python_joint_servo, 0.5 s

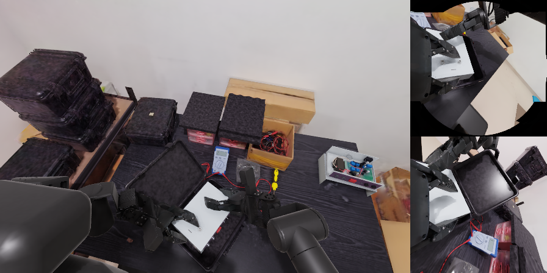R joints 30 -71 -10 -121 -68 36 32, 344 -219 126, 25 75 -61, 68 -59 -44, 82. L joints -37 29 -83 -136 -24 44 -49, 198 -166 134, -3 -71 -70, -75 49 -46, 63. Camera 89 -242 861, 58 13 -81, 21 -98 0
right.servo_j([0.516, -1.243, -0.183, -2.117, -1.179, 0.623, 0.550])
right.gripper.move(0.082)
left.servo_j([-0.648, 0.510, -1.451, -2.372, -0.412, 0.776, -0.863])
left.gripper.move(0.063)

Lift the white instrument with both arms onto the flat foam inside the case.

right.servo_j([0.485, -1.236, -0.123, -2.106, -1.168, 0.608, 0.564])
right.gripper.move(0.078)
left.servo_j([-0.636, 0.520, -1.457, -2.350, -0.429, 0.758, -0.822])
left.gripper.move(0.058)
